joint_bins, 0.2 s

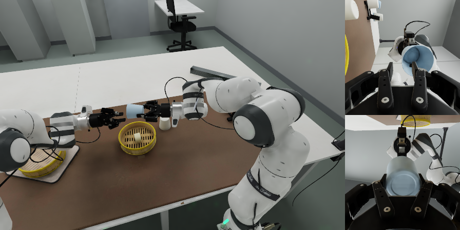R joints 11 1 3 -134 112 109 41, 522 -47 265, 24 97 -1, -97 24 -1, 64. L joints -2 28 -14 -107 -88 88 43, 546 40 225, -22 -97 12, 3 12 99, 39. Camera -213 -11 897, 71 -21 -68, -28 -96 0

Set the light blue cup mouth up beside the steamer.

129 128 127 128 128 129 128 69 128 128 128 128 128 128 128 117
